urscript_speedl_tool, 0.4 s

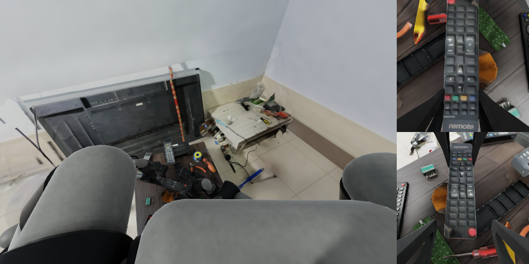R -61 650 278, -73 64 25, 32 0 95, 66. L -175 666 311, 53 83 -19, -32 -1 -95, 38. Base. Camera 755, 1 71 70, 100 -1 0

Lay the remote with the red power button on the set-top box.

speedl(in_tool([-0.003, -0.002, 0.034, 0.01, 0.00, 0.00]), a=5) # right
rq_move(67) # right
speedl(in_tool([-0.004, -0.002, -0.002, 0.01, -0.01, -0.01]), a=5) # left
rq_move(167) # left
set_base([0.000, 0.000, 0.000])
